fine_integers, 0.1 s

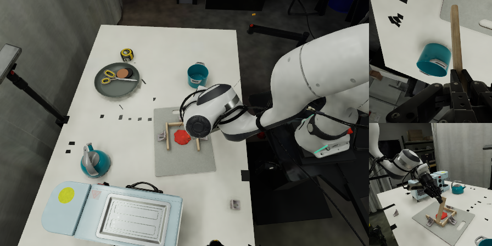R 491 -165 188, -9 -72 -69, 93 17 -31, 10. Camera 585 343 930, -4 -48 -88, -100 8 0
49109,-16478,18809,15210,20849,-9774,994

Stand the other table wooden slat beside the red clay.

51099,-14039,19400,14342,23555,-9927,42
